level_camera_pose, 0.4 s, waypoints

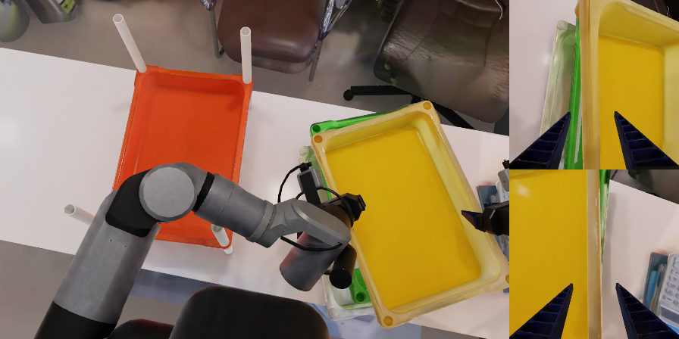R 491 918 195, -26 87 41, 94 14 30, 59. L 189 922 211, 30 80 52, 83 -48 26, 60. Camera 1123, 0 95 30, 100 0 0
R623729299474587541594514530059 L547730303530580552583452526060

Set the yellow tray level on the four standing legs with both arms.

R622731299474587541594514530060 L548731303530580552583451526060
